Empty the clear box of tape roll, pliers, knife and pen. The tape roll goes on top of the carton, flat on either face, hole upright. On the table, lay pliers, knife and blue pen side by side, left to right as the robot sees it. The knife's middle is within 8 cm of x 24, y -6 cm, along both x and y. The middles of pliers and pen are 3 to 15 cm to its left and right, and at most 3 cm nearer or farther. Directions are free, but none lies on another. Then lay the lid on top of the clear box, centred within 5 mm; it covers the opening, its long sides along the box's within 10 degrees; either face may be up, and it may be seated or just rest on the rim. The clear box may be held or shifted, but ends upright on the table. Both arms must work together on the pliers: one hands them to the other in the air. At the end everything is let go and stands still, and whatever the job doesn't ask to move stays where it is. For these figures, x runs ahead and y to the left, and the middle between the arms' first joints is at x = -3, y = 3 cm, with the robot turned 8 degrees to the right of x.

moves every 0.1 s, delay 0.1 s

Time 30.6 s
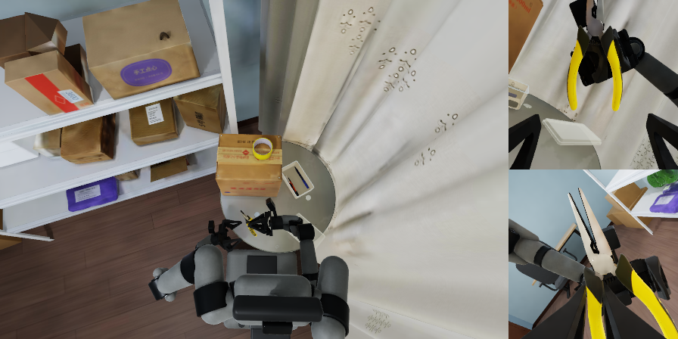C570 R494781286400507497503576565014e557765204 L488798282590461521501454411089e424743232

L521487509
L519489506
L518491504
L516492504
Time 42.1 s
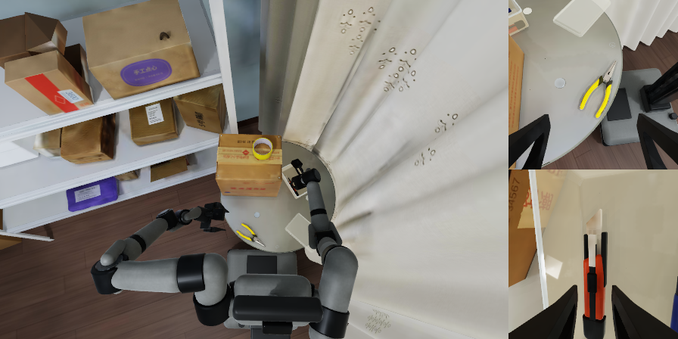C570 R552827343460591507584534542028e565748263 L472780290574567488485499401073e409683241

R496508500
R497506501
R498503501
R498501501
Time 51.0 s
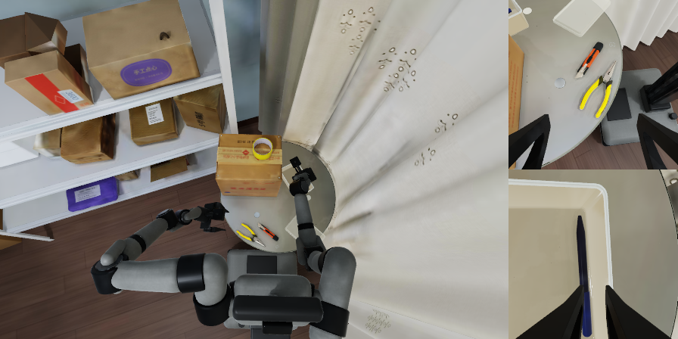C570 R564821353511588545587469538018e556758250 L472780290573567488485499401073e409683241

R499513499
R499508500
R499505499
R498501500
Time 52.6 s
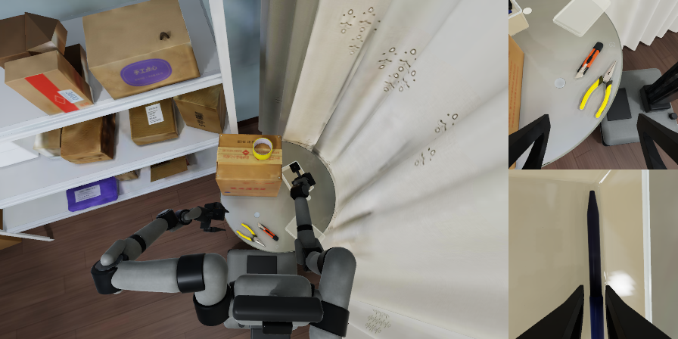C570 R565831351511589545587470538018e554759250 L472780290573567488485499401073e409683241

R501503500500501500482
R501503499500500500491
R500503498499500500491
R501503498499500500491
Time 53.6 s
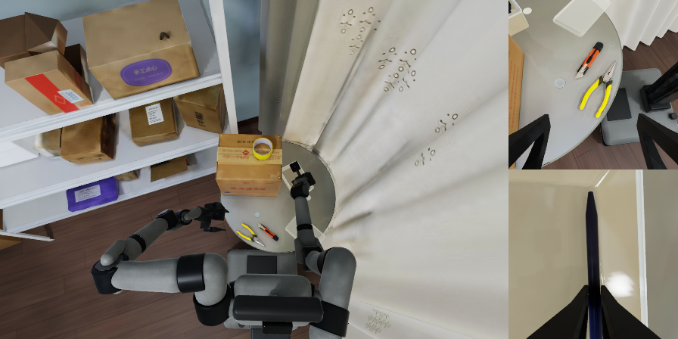C570 R565831352511588546587469538010e554759250 L472780290573567488485499401073e409683241

R500501499
hold
R499495499
R498489498
R497477498
R494467501
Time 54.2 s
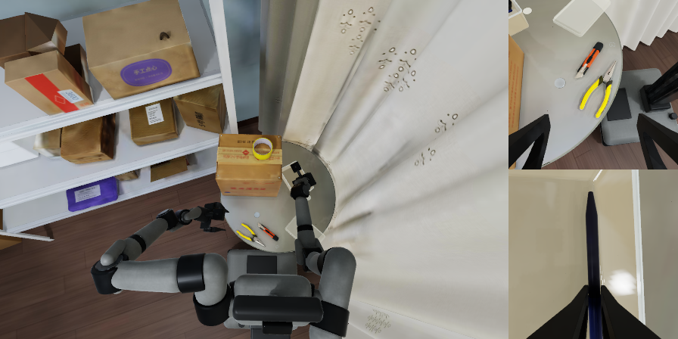C570 R565829350511589544588471537010e554759249 L472780290573567488485499401073e409683241

R494462502
R496463501
R496468487500500502491
R496472474500500504491
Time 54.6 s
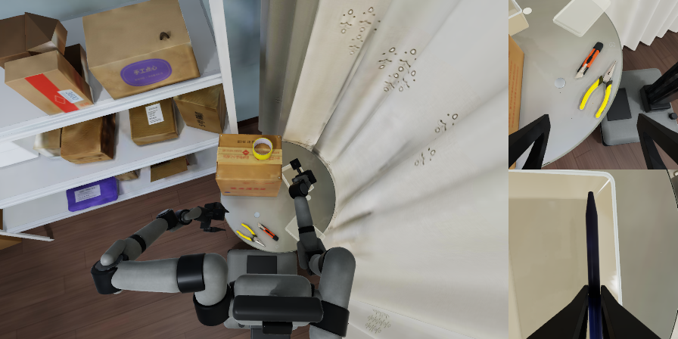C570 R563816349510589544589472537010e558760245 L472780290573567488485499401073e409683241

R496491458499501506491
R494512445496501507491
R490520439494500508491
R485517441495498509491
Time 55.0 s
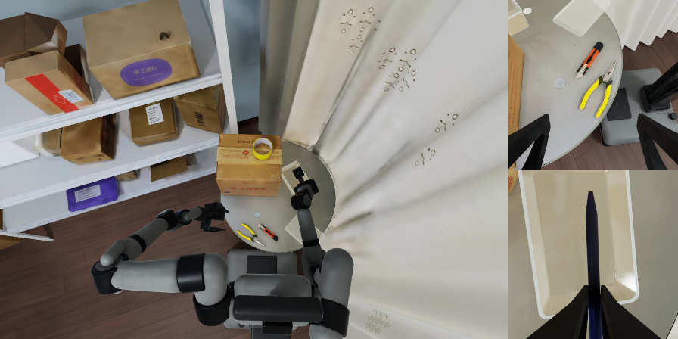C570 R562813333504590543591480535010e562763232 L472780290573567488485499401073e409683241

R479511446496494508491
R476511446495491507491
R470510447495487507491e507497458
R467510447494485506491e508495461
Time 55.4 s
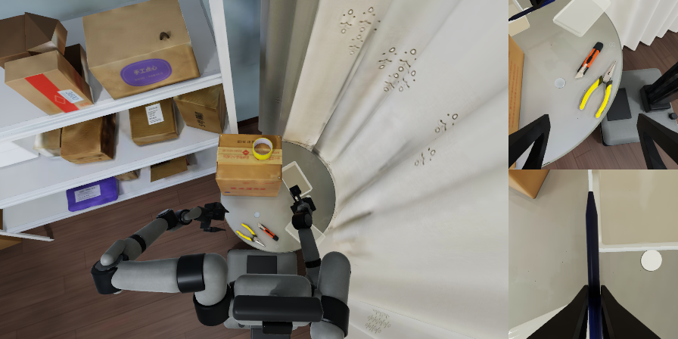C570 R553818312491593537590492544010e565765215 L472780290573567488485499401073e409683241

R463507450494483506491
R463504454495482505491
R466503455496481504491
R464504453495481505491
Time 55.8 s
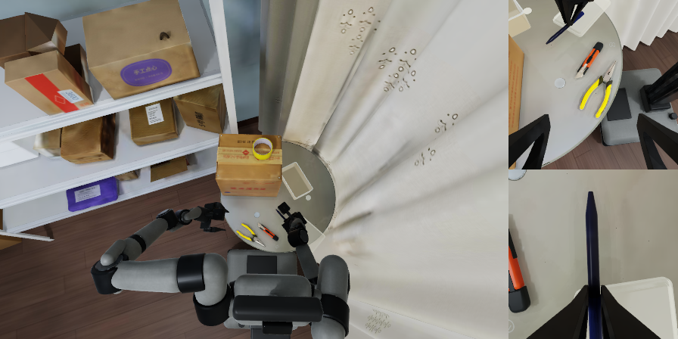C570 R539822293476594525578503563010e568762202 L472780290573567488485499401073e409683241

R479511471497488503491
R492516492500496501491
R500517502
R500514504
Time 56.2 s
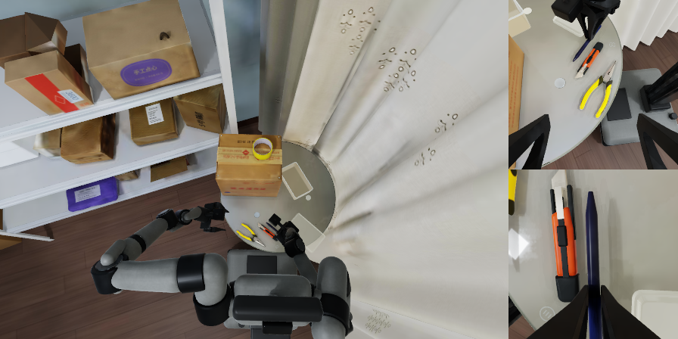C570 R531827283470594518568508573010e571760197 L472780290573567488485499401073e409683241

R498511502
R499508502
R500503503e503500504
R500501502e505500504
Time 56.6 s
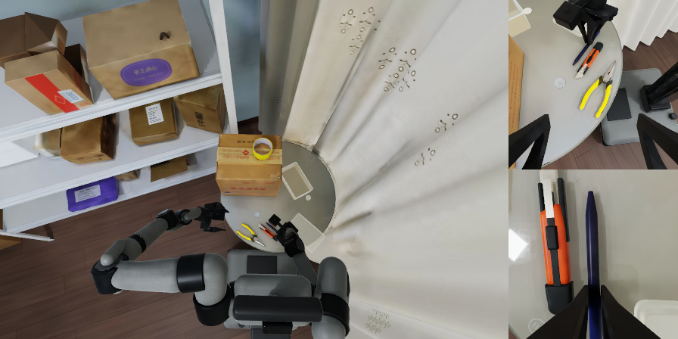C570 R530831283469593518568508573010e569761197 L472780290573567488485499401073e409683241

hold
hold
hold
hold
hold
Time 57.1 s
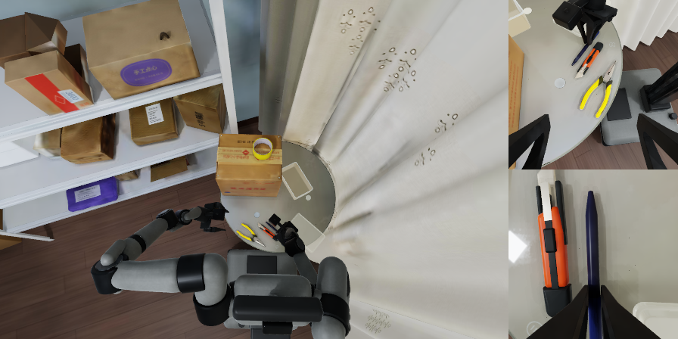C570 R531831284469593519568508573010e570761198 L472780290573567488485499401073e409683241

hold
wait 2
R500500499500499500514
R500500499500500500511
R500500499500500500509
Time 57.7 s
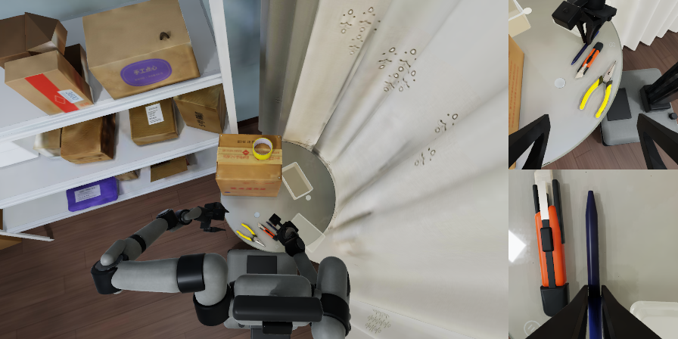C570 R531831284470593519568507573015e570760198 L472780290573567488485499401073e409683241

R499499501
R499499501
R499499501
R501481502501499501500
R503464502501499502500
R499465519509496510500
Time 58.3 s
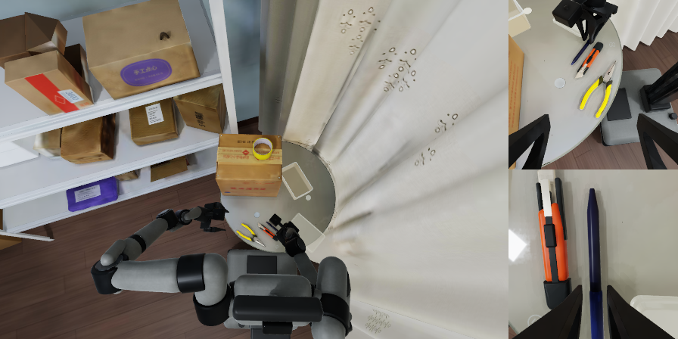C570 R531828284469593519568508573020e571760198 L472780290573567488485499401073e409683241

R498478536517493516500
R499491541519493519506
R491497539518492520506e493505505
R495499537517494521507e495506512
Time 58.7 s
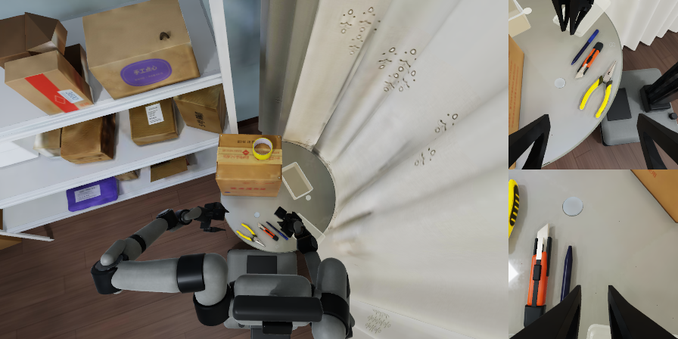C570 R530819297448578535559503581023e571760196 L472780290573567488485499401073e409683241

R499495539518496521500
R504490530516501523506
R504489518512503526500
R508489503507507527500
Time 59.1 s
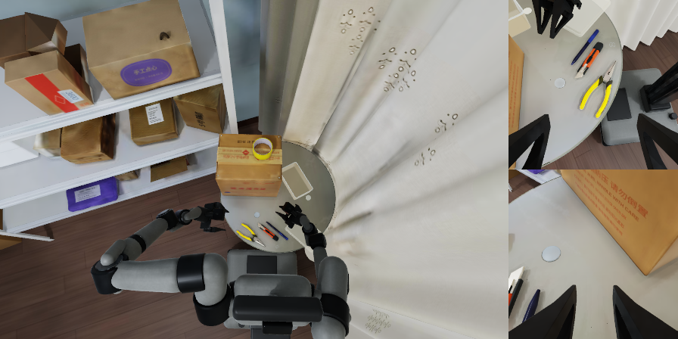C570 R530817310427548548555501583031e568762200 L472780290573567488485499401073e409683241

R510490493503509527500
R511487484501511527500
R513491476497511526500
R514491472496512526500
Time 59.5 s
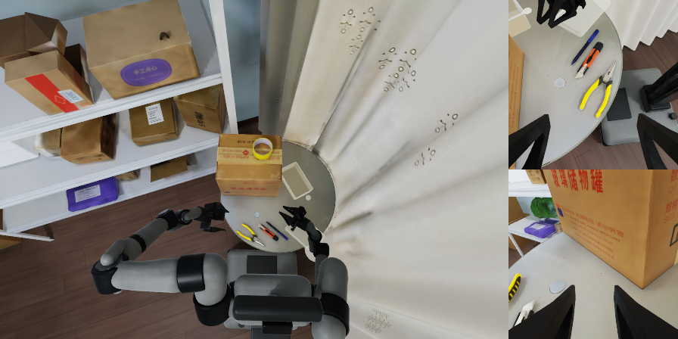C570 R534812307422515560562519576032e562763197 L472780290573567488485499401073e409683241

R515490472496513526500
R514489471496513526505
R514490471496512526505e488490474
R515489471496512526500e490489474
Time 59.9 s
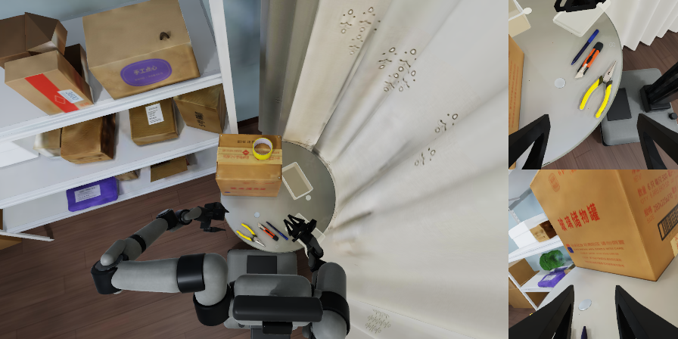C570 R539807296433490573562546563035e555761187 L472780290573567488485499401073e409683241

R514489472496512525500
R514491470495512525500
R514493469495512525500e577475491
R520502466491510523505e573475502
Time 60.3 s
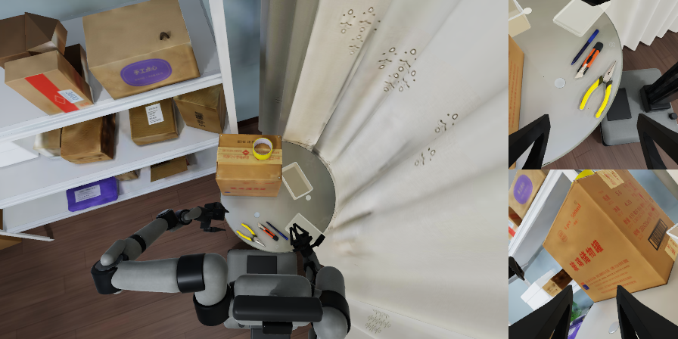C570 R544801286456470585550570551036e561755179 L472780290573567488485499401073e409683241

R524507466490511521505
R524512467489511521510
R524517464488511521507
R530527462485511519511
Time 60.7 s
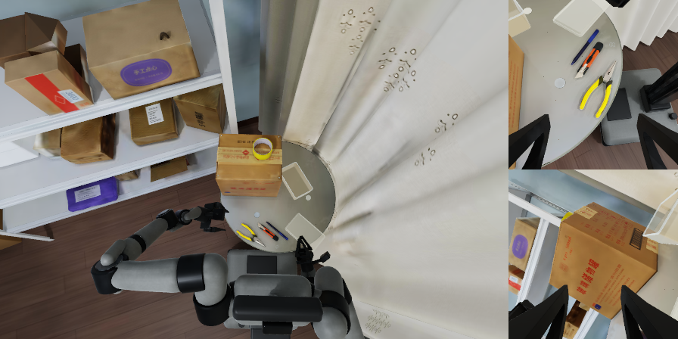C570 R554805273482472594530590532045e582747180 L472780290573567488485499401073e409683241

R532533462483511518508
R533537462482510517512
R532538460482510518508
R520521476490505510505
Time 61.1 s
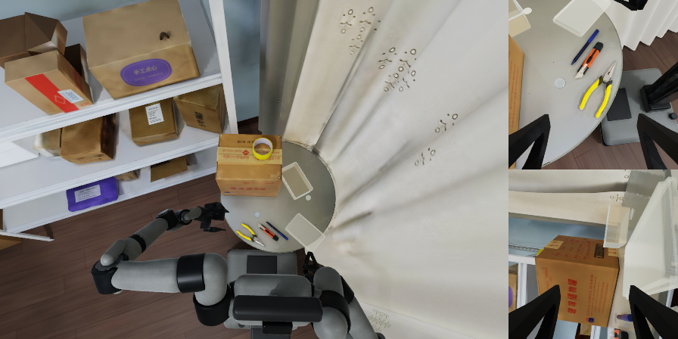C570 R566819258504494600506600506059e591741182 L472780290573567488485499401073e409683241

R506505492497501503500
R499498501
R498498502
R498497501
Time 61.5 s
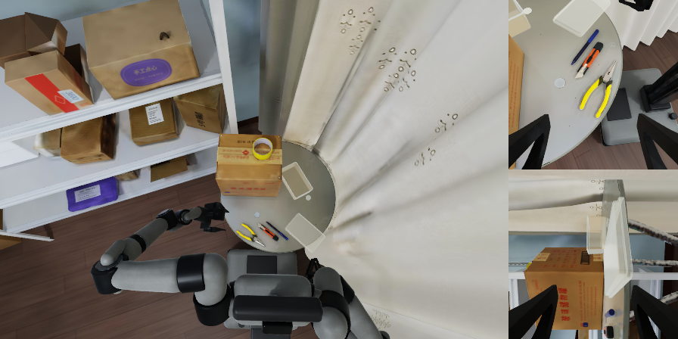C570 R570823252507501600501600499061e594740183 L472780290573567488485499401073e409683241

R499498501
R499498501
R499499501
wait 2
R500506501501500500471
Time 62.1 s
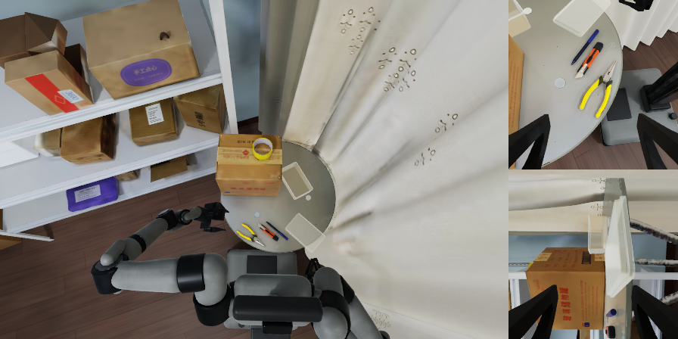C570 R569823253507501600501600499061e593740183 L472780290573567488485499401073e409683241

R499512502501500501471
R501519505500500500483
R501519508
R501514515
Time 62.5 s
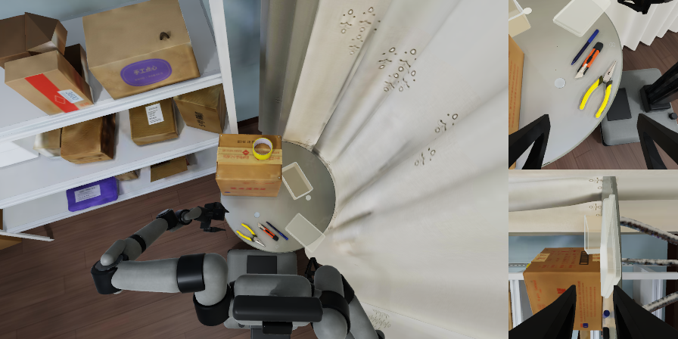C570 R569827254507499600499600501031e591743184 L472780290573567488485499401073e409683241

R501510518
R501506517
R502504514
R501503510
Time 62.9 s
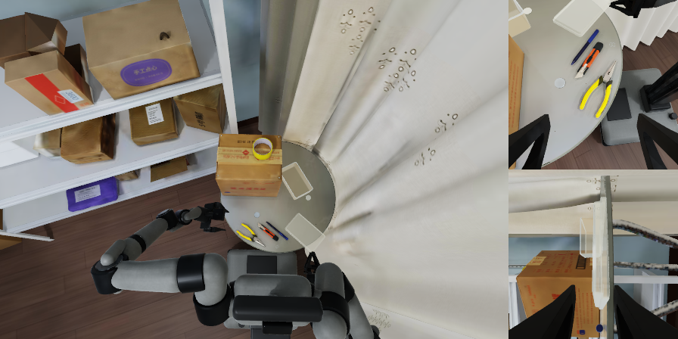C570 R570830261507498600500600502031e588747187 L472780290573567488485499401073e409683241

R500502507
R500502503
R500503501
R500503500499499500468
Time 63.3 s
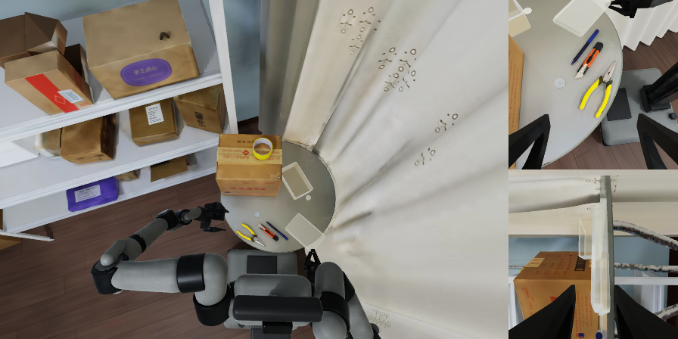C570 R570830263507499600500600502031e588747188 L472780290573567488485499401073e409683241

R500502500499499500468
R501503498499500499482
R501503498499500499487
R501503498499500499487
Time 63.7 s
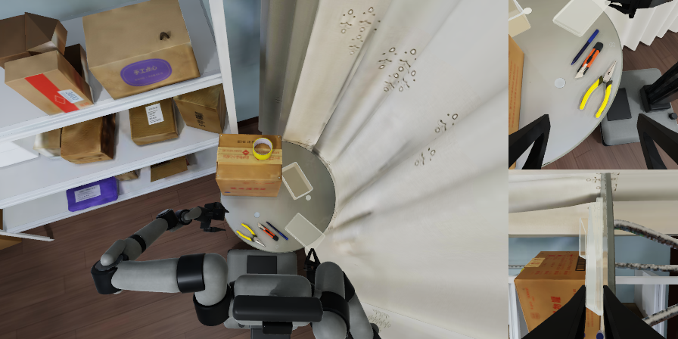C570 R570830264507498600499600502013e588747188 L472780290573567488485499401073e409683241

R501502498499500500487
R501502499
R501502499
hold
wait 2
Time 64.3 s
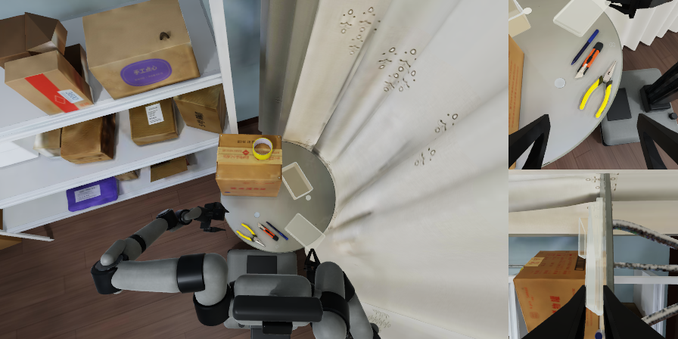C570 R570830264507498600500600502013e589747188 L472780290573567488485499401073e409683241

hold
R500494500
R501487500
R491471510501501500490
R483458520502502501490
R481453535503503502490
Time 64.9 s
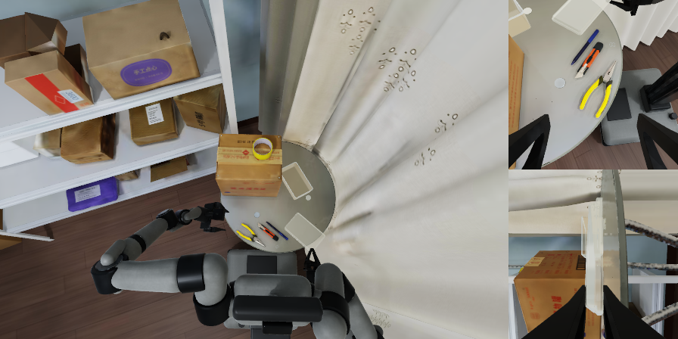C570 R568824266508500600500600500013e591744187 L472780290573567488485499401073e409683241

R484457539502504502490
R491464549501506501490
R496467560501508501490
R502472569501510501490
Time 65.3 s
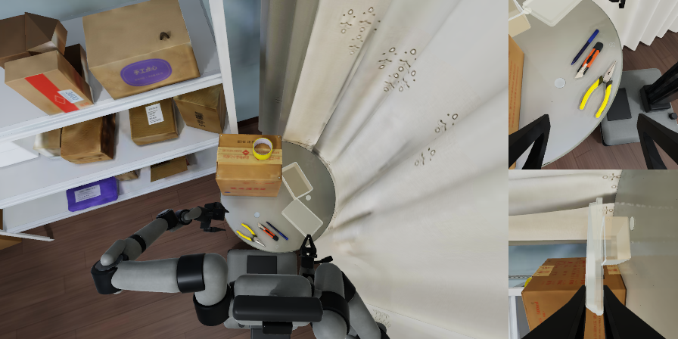C570 R564811281515502599498600498013e593744189 L472780290573567488485499401073e409683241

R502474570500510502490
R498481567500510501490
R494486565500510500490e465530531
R488496554500508501490e459529529
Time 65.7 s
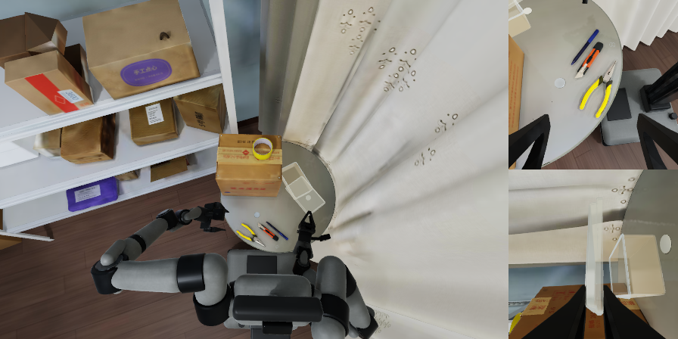C570 R565805307528506596497600494013e587752200 L472780290573567488485499401073e409683241

R485499546500508502490
R484504541500507500490
R479503541501506500490
R484499526501503501490
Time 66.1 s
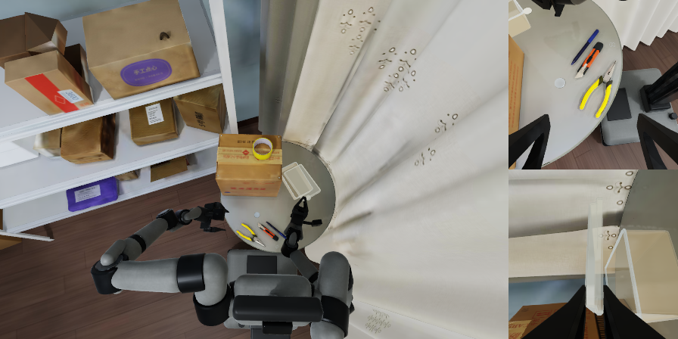C570 R561809324537510592496600491013e574761212 L472780290573567488485499401073e409683241

R494493512
R500493503
R500494501e497501497
R500494501
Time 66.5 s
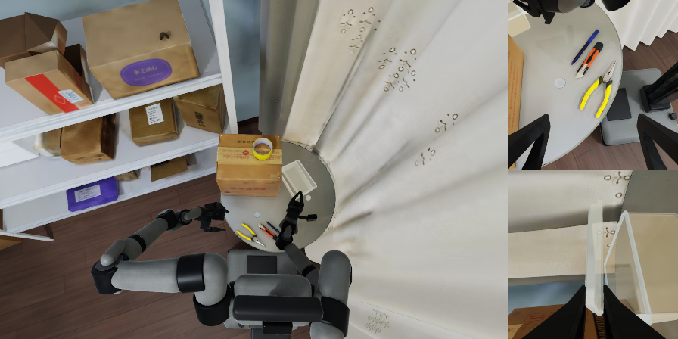C570 R558809328539511592495599491013e569763218 L472780290573567488485499401073e409683241

R500496500
R501495502
R501495503
R501497502
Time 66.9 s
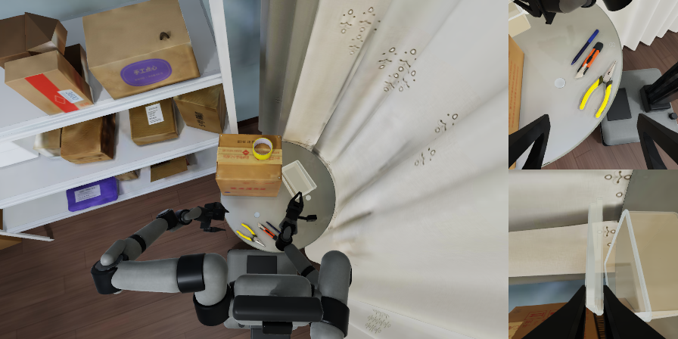C570 R558809328539511592495599491013e569763217 L472780290573567488485499401073e409683241

hold
hold
hold
hold
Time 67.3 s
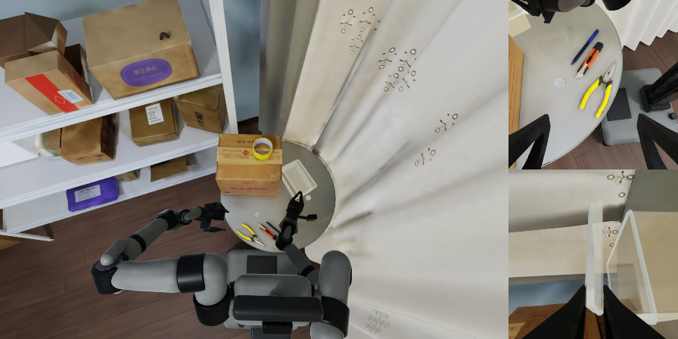C570 R558809328539510592495600492013e568763217 L472780290573567488485499401073e409683241

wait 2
R496506501503500501490
R492513503505500502490
R493517501
R497516498
R501510500
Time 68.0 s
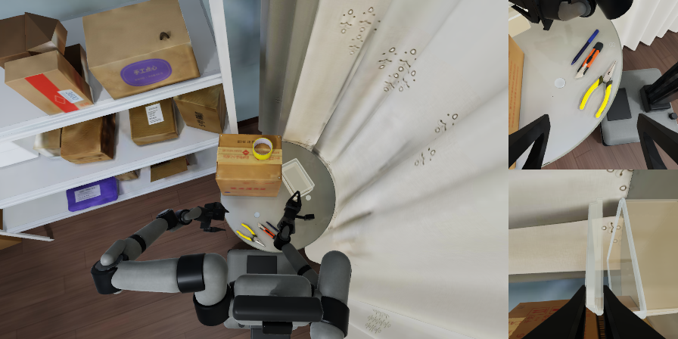C570 R555811330538505592494600497013e565764218 L472780290573567488485499401073e409683241

R502509500
R500506499
R500504499
R499502495
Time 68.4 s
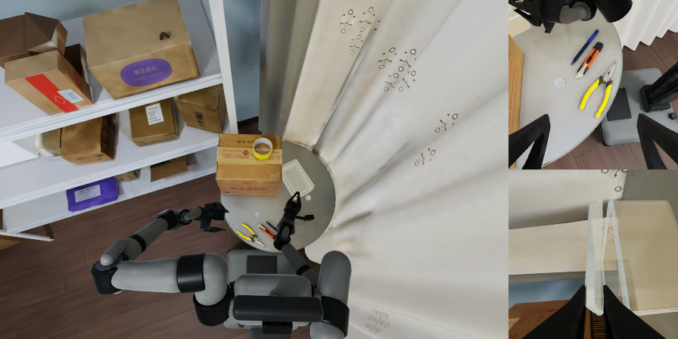C570 R555814329539505592494600497013e564764218 L472780290573567488485499401073e409683241

R498502491
R499502491
R500502493
R500501496e498501495
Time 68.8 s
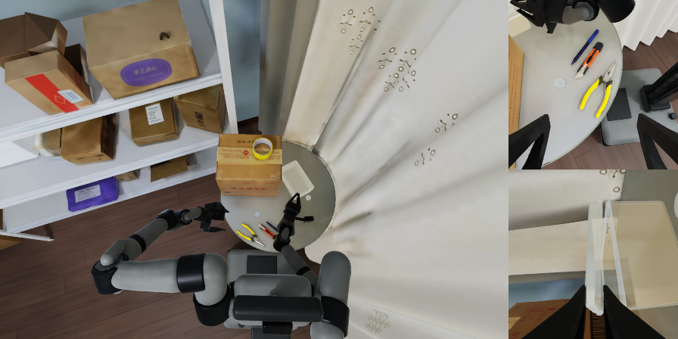C570 R555814328539506592493600497013e563764217 L472780290573567488485499401073e409683241

R500501497
R500502498
hold
hold
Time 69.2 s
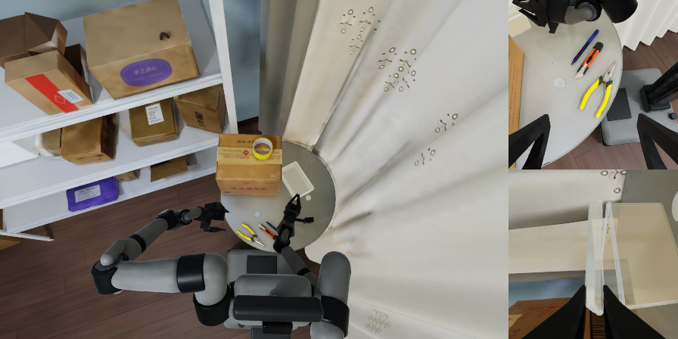C570 R555814327539505592494600497013e563764216 L472780290573567488485499401073e409683241

R500504500
R500507500
R500505498
R500504496
R500502497
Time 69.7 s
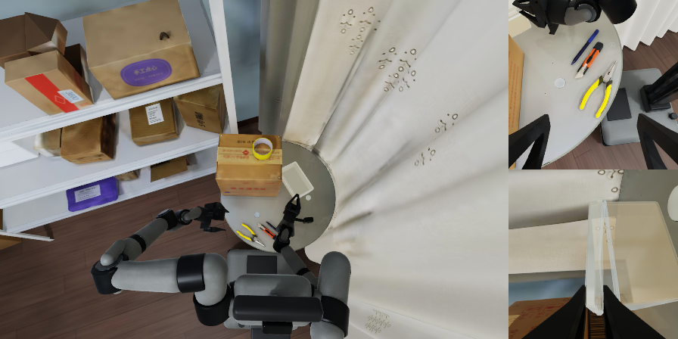C570 R555815327539506592494600497013e562765216 L472780290573567488485499401073e409683241

R500502497
R500502498
R500502498
R500502498
hold
R500499499499500500514
R500497499499500500510
R501497500500500499509
